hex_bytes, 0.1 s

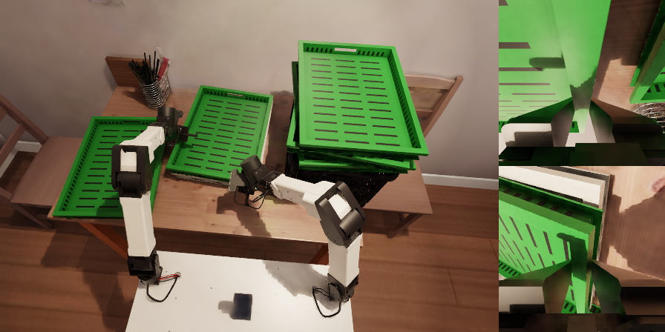R -11 916 530, -36 78 51, -17 48 -86, 20. L -263 924 754, 12 79 61, -98 0 19, 16. Camera 1004, 1 84 54, 100 -2 0

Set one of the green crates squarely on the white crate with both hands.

8247EB7FF7FB7EB7F9FFF7FE7EA8047EF8027F4FFF
